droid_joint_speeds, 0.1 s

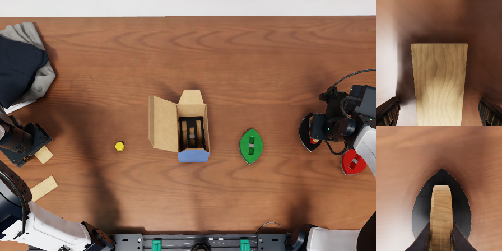R joints -18 90 48 -25 -5 -11, 325 -346 63, 40 -5 -91, -12 -99 0, 16. L joints 38 111 67 -40 -1 -7, 272 479 13, 7 8 -99, 73 -68 0, 66. Camera 61 32 795, 34 0 -94, 0 -100 0

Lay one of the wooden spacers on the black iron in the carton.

[0.00, 0.00, 0.00, 0.00, 0.00, 0.00, 1.00, 0.00, 0.03, -0.03, 0.06, 0.00, 0.00, 0.31]
